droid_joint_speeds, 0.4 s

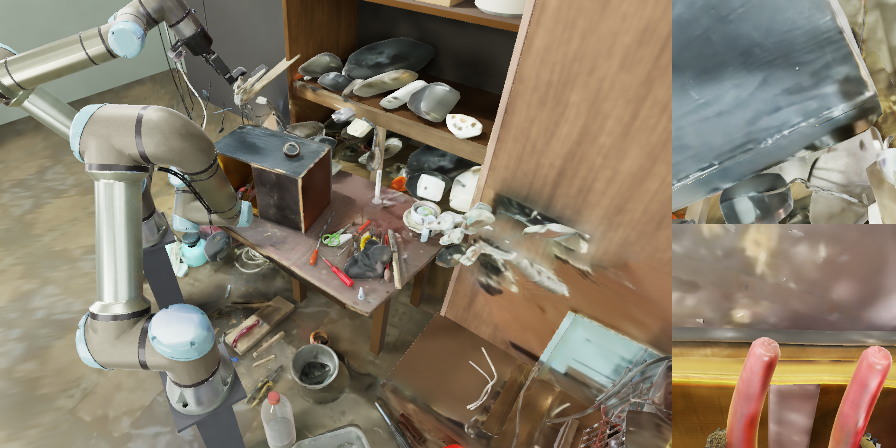R joints 146 -55 117 -195 -107 18, 327 284 59, 59 38 -71, -54 84 0, 55. L joints 73 -126 112 -104 -82 -16, 377 370 437, 49 1 -87, -3 100 -1, 88. Camera 3 -892 947, 40 64 -65, 86 -52 1

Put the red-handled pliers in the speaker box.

[-0.03, 0.07, -0.08, 0.01, 0.02, -0.02, 0.84, 0.00, 0.00, 0.00, 0.00, 0.00, 0.00, 0.00]
